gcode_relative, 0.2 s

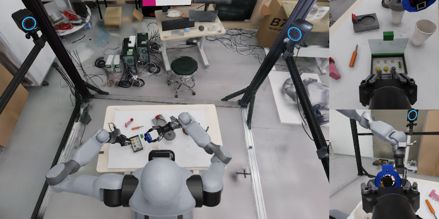R 411 106 195, -34 90 -28, 93 36 1, 76. L 438 252 50, 19 -52 -83, -93 -36 0, 26. Camera -157 -11 1459, 54 0 -84, -1 -100 0

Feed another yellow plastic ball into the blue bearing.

T1 G91 G1 X0.0 Y0.0 Z0.0 A0.0 B0.0 C0.0 S35.3
T2 G91 G1 X3.7 Y-8.9 Z-16.0 A0.0 B0.0 C0.0 S24.9
